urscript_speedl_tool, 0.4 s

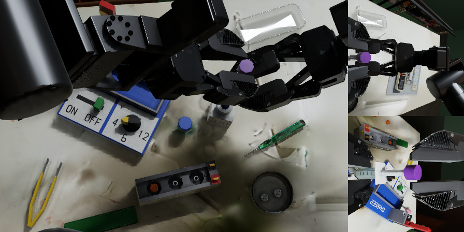R 164 723 282, -85 48 -22, -25 0 97, 20. L 149 626 276, 79 57 21, 26 0 -97, 29. Camera 857, 8 95 31, 100 -8 0

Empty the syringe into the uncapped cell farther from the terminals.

speedl(in_tool([0.088, -0.045, 0.006, -0.01, 0.00, 0.00]), a=5) # right
rq_move(234) # right
speedl(in_tool([0.032, 0.045, -0.080, 0.00, 0.00, 0.00]), a=5) # left
rq_move(162) # left
